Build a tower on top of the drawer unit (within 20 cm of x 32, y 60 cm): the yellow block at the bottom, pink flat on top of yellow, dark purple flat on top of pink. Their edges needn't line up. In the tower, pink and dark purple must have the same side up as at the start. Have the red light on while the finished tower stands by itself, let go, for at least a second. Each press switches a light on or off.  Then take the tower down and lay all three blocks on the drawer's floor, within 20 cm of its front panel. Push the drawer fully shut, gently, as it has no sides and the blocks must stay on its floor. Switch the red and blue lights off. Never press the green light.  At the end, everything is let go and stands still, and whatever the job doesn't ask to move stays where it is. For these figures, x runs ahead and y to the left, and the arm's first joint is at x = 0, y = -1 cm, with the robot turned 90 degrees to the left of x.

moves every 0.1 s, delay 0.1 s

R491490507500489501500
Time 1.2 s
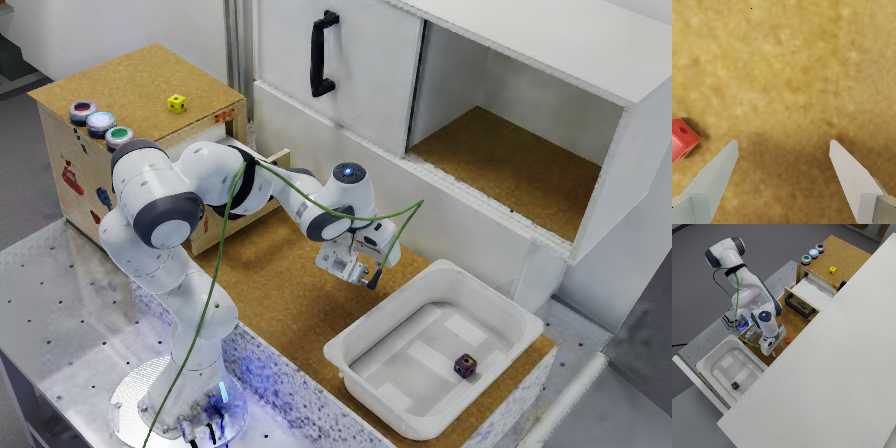C540 R534812571517597516580496440080e432703504

R481481514501477501500
R470475523502467502500
R461469529504462503500
R455472532505460504500
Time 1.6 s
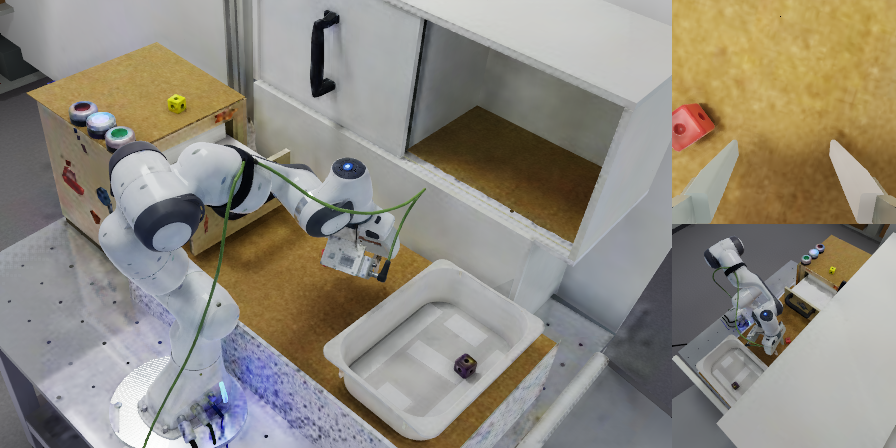C540 R530810574513598517591495459080e432703501

R451478533505459504500
R453484532505462504500
R456489530505464504500
R469491520504476504500
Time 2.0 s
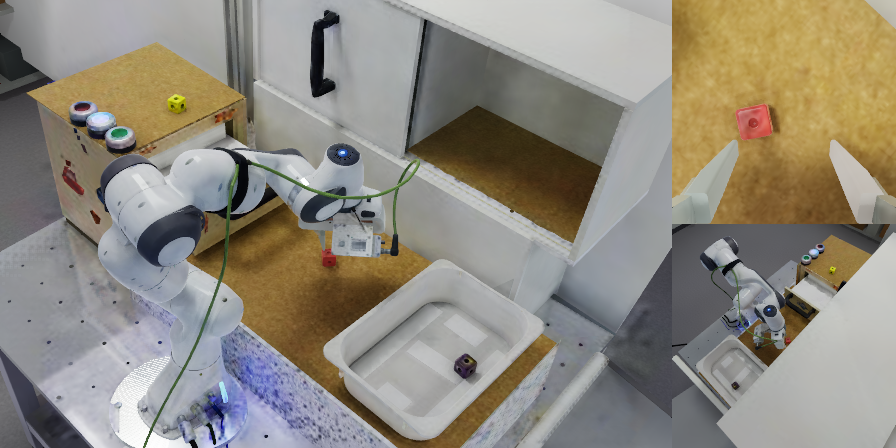C540 R518805583503597522600497497080e432705495

R481492512504486503500
R490491505503494503500
R493491503503497503500
R493490503503498503500
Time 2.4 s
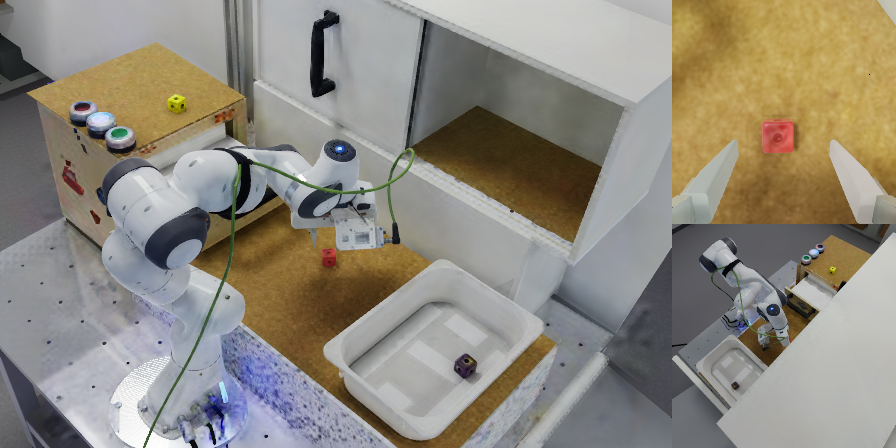C540 R514806587499597523599498512080e434706494

R493490503503498503500
R494491503503498502500
R496494502502499502500
R497497501
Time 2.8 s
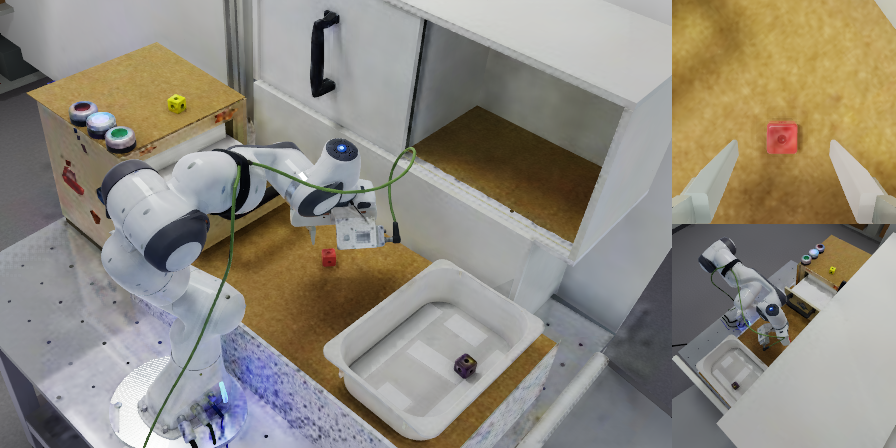C540 R513804587497597525599500514080e433706492

hold
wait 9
R501515500500499500500
R501528500500498500500
R501539501
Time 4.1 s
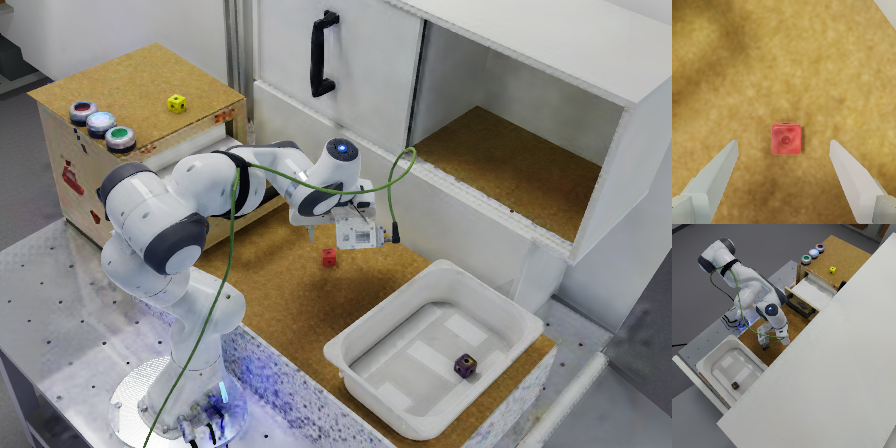C540 R512804587495597525599501514080e434706492

R502544502
R502540503
R503533503
R504521503
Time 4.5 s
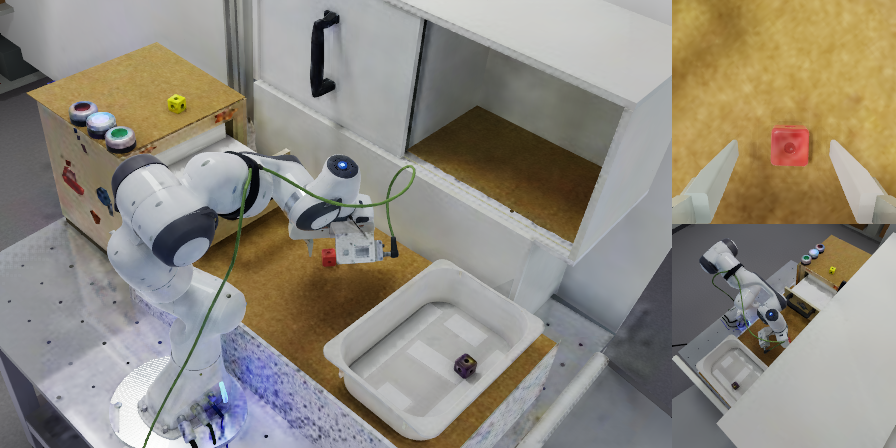C540 R511815587494597525599502516080e437705496

R504511503
R504505503
R503502503
R503502503
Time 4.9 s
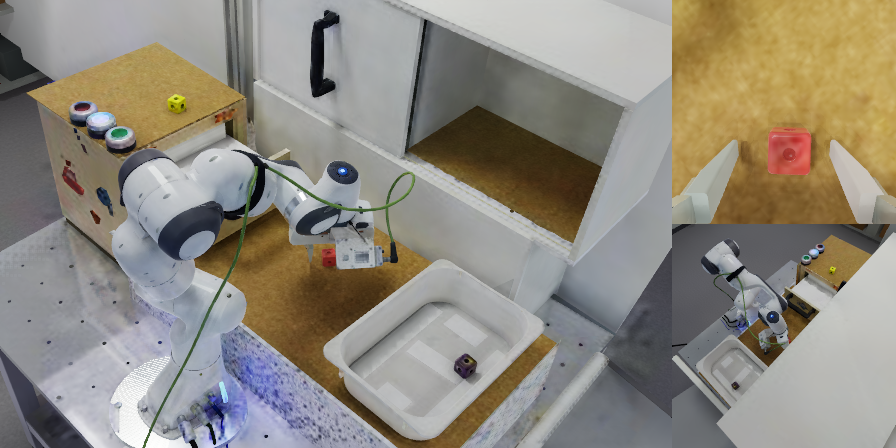C540 R511818587494597524599502516080e439704498

R503502503
R502502502
R501503501
R500503500
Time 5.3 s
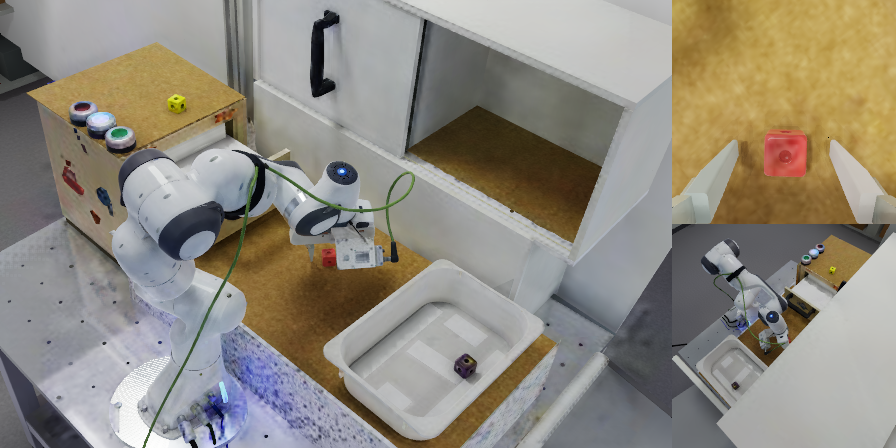C540 R512818587495597526599501516080e439704498

hold
hold
hold
hold
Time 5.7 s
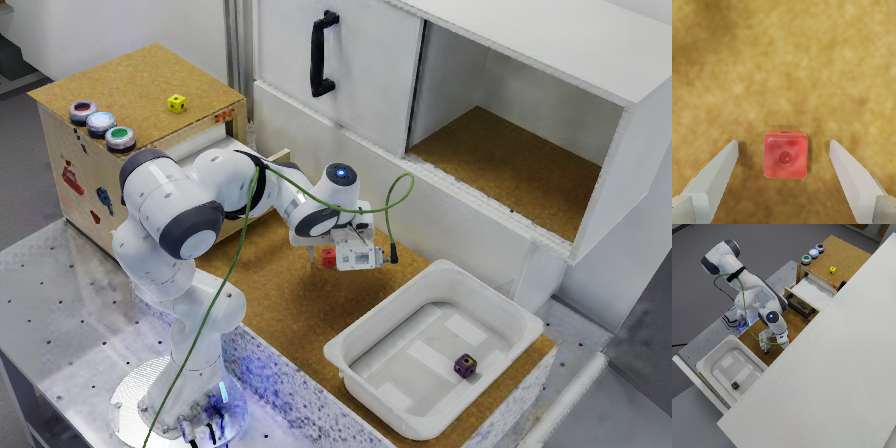C540 R512819587496597526599500516080e439704498

hold
R500499500500500500492
R500499500500500500492
R500499500500500500485
R500499500500500500485
R500499500500500500485
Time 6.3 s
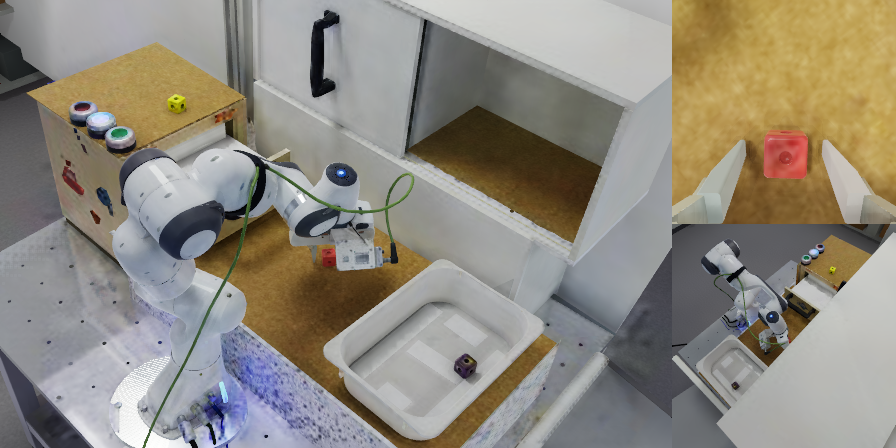C540 R512819587496597526599500516063e439704498

R500499500500500500485
R500499500500500500485
R500499500500500500485
R500499500500500500485
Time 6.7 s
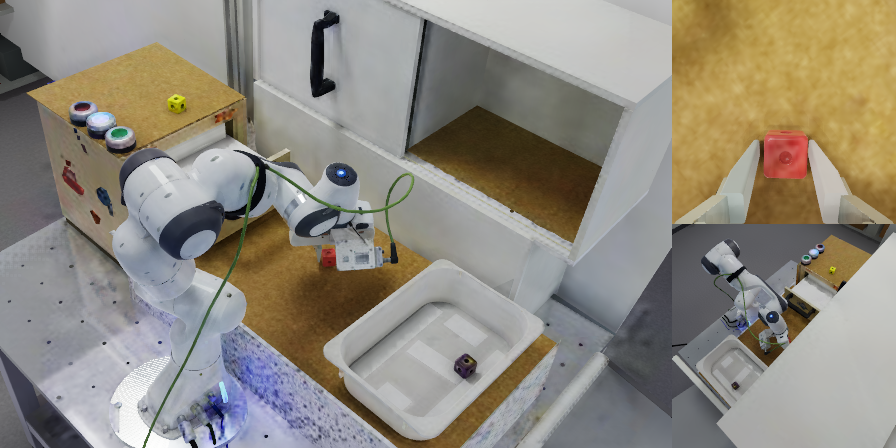C540 R512819587496597526599500516040e439704498

R500499500500500500485
R500499500500500500485
R500499500500500500492
R500499500500500500492
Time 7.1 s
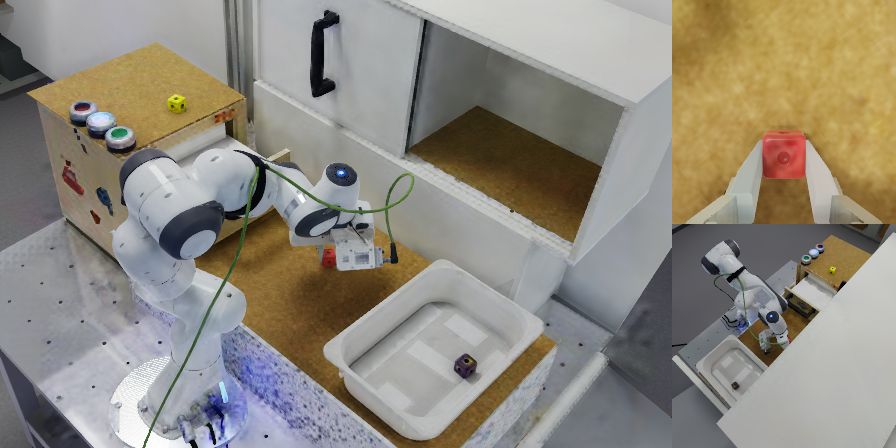C540 R512819587496597526599500516033e439704498

R499483501500500500492
R497467503
R488443508500499500490
R479424512
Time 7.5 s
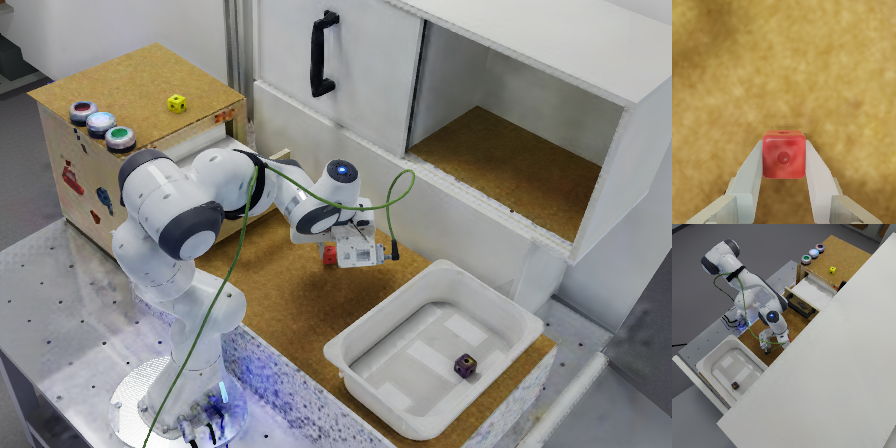C540 R512816589495597526599500517033e438704497

R470413515499500499490
R464410516499500499490
R460413518
R457417521498500499490
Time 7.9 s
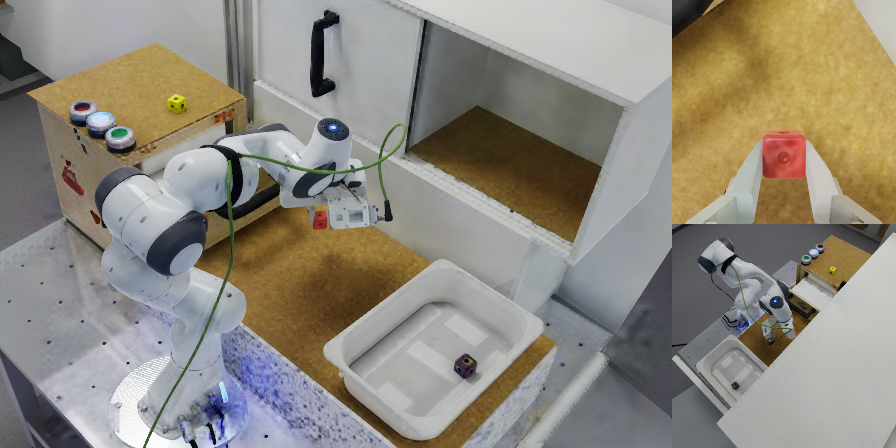C540 R504791595495596526598500520033e432707490

R451426527
R447432531498500500490
R440447537
R435459542497501501490
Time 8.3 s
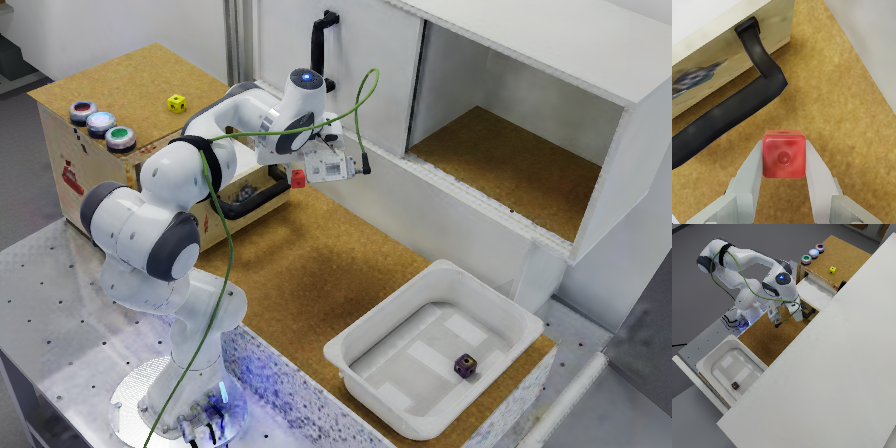C540 R489768605495596527597499523033e429709486

R432469545497501501490
R432475549496501501490
R434477552496501501490
R435478554496501501490
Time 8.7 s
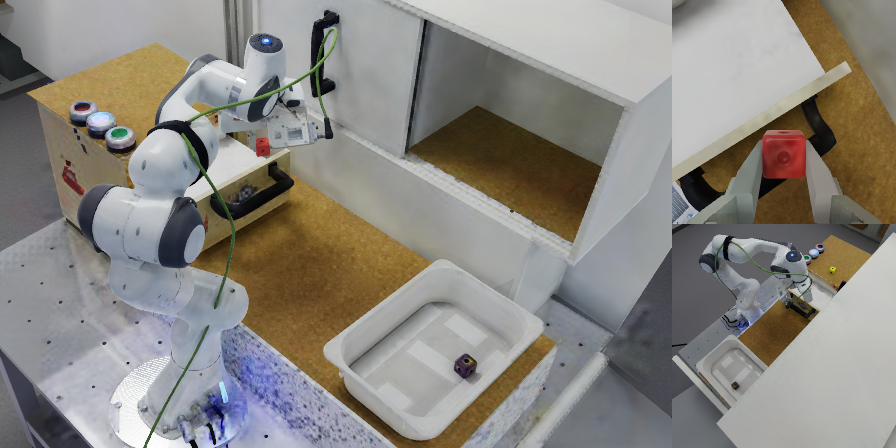C540 R467757619494596528597498526033e430708489

R436477556496501501490
R436477556496501501490
R435477557495501501490
R435477558495501501490
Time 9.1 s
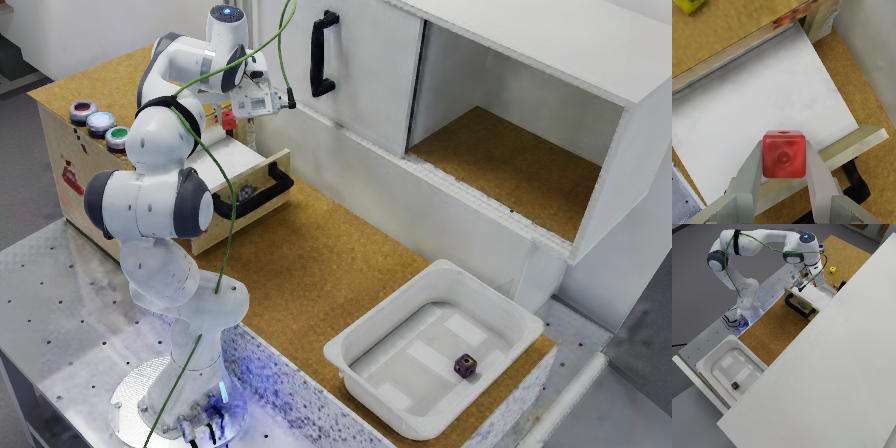C540 R446750635493596528596498529033e432704500

R435479559496501501490
R436481560496502501490
R444488555496502500490
R452495551496502499490
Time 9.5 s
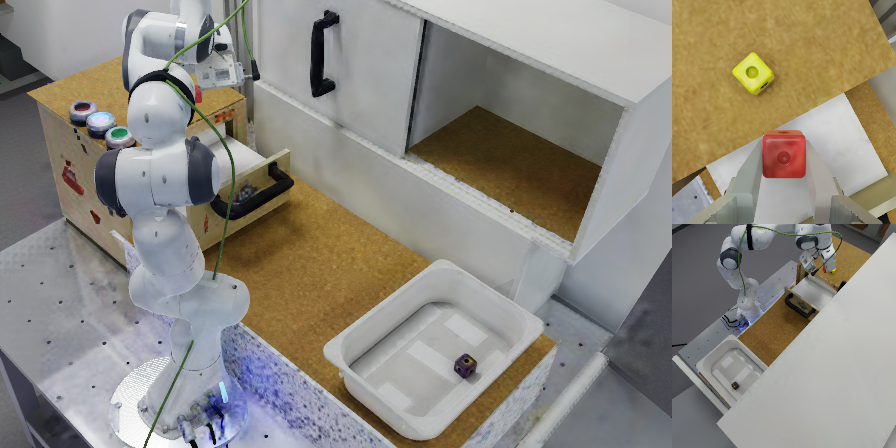C540 R423743652490596528595500532033e433701515

R470507540496503497490
R485516530496503496490
R499515518497504496490
R507510511498505496490
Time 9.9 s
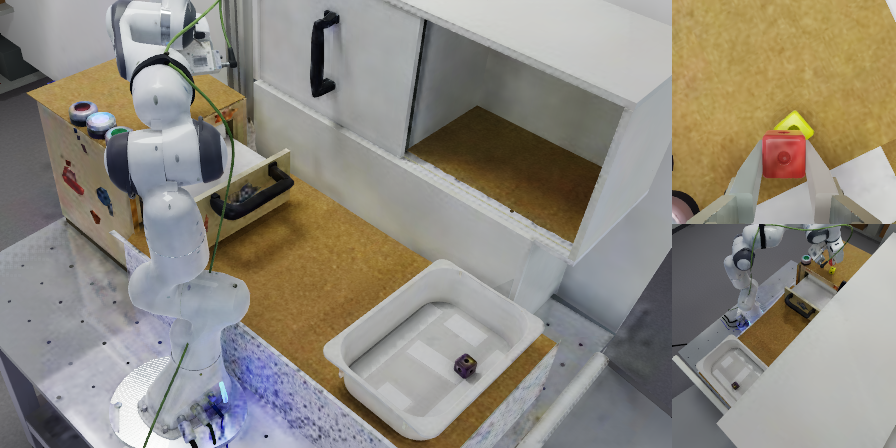C540 R410745662488596525594503534033e434701528

R511503507499505496490
R511500505500505495490
R511500505500505495490
R511501504500505495490
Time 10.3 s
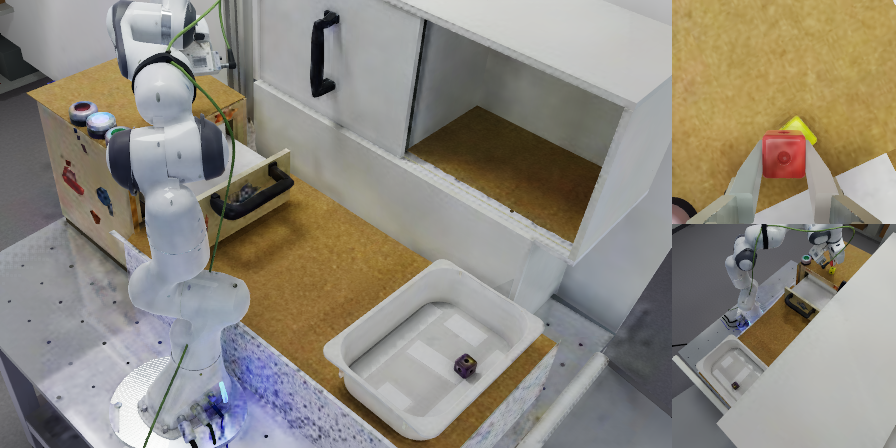C540 R409746663488596524594503533033e434702531

R508501504500504496490
R505502503499502498490
R502502502
R501501501
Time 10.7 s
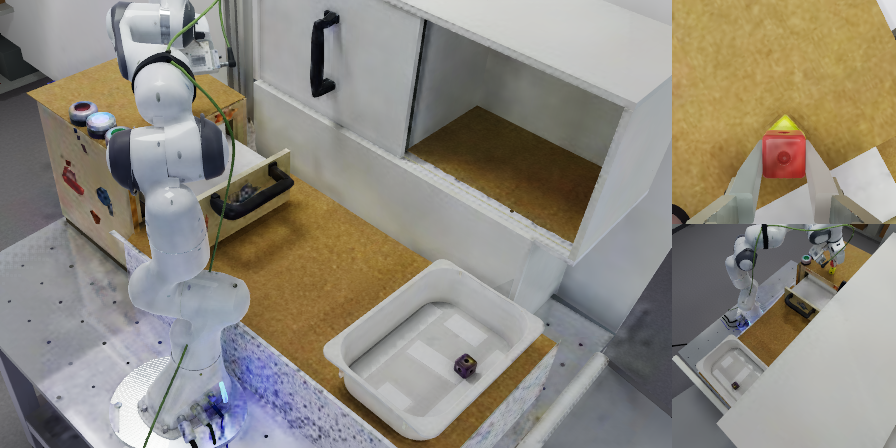C540 R412746664492597525595500530033e434702531

hold
hold
hold
hold
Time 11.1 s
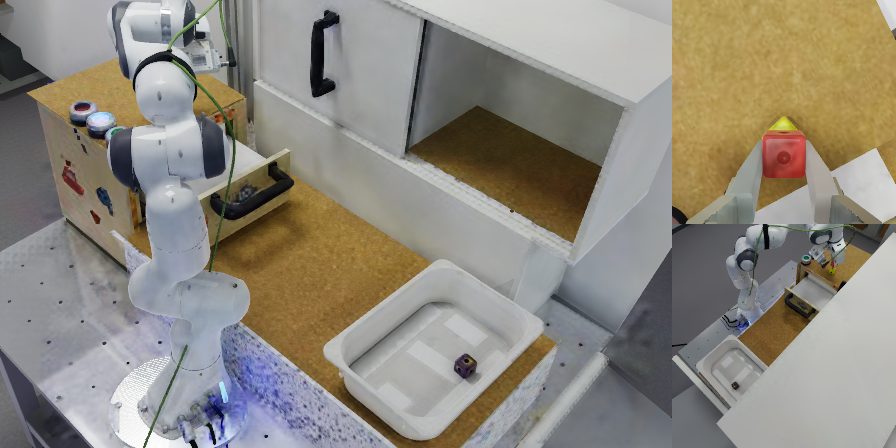C540 R412746665492597524595500530033e435702532

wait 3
R501506500
R500511500
R500516500
R500520500
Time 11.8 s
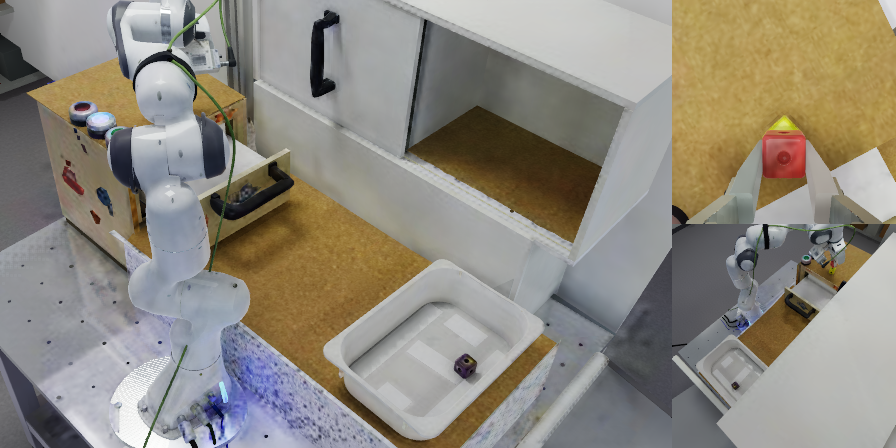C540 R412747664492597523595500530033e435702532

R500519501
R500517502
R500512502
R500508502
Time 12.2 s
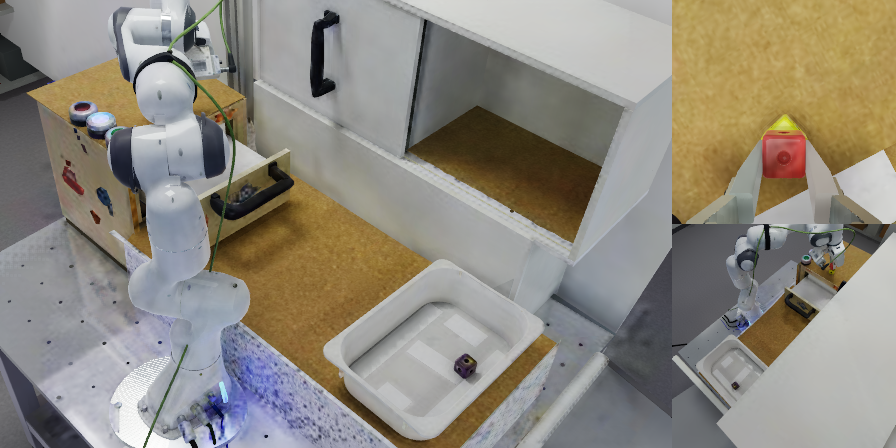C540 R412751664492597522595501530033e435702532

R500504502503500500490
R500503502503500500490
R500503500
R501502498
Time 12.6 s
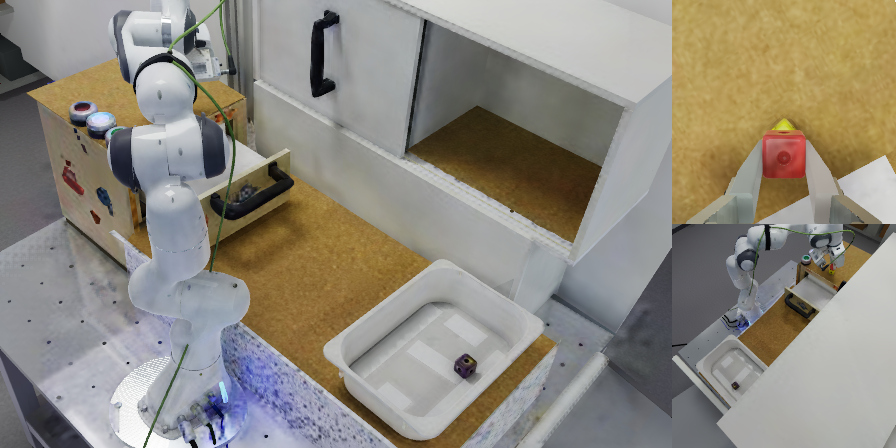C540 R412752665492597524595500530033e435702532

R501502496
R501502496
R501502496
R501502497
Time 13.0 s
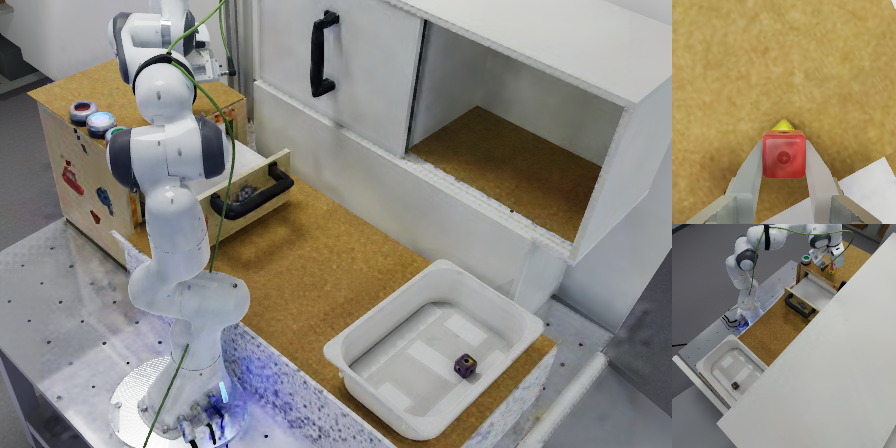C540 R412752665493597525595500530033e434702531

R501502498
R501502498
R501502499
R501502499
R501502499499500500540
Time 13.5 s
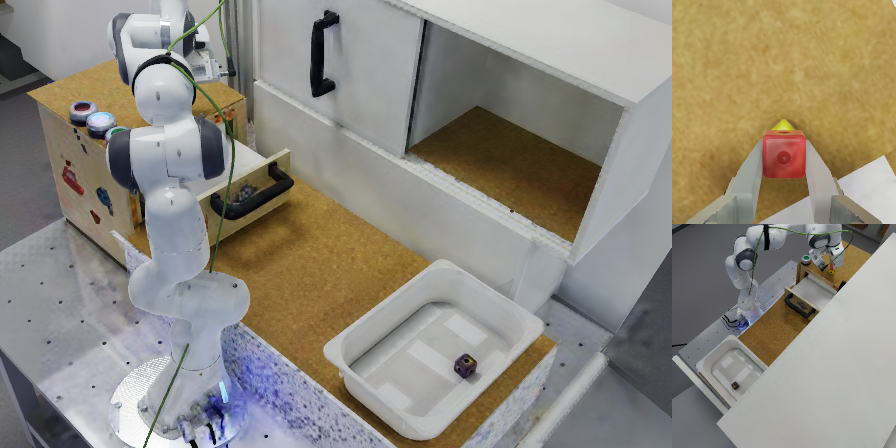C540 R412752665493597525596499530033e434702531

R501502499499500500540
R500499500500500500535
R500494502501500501515
R499492503
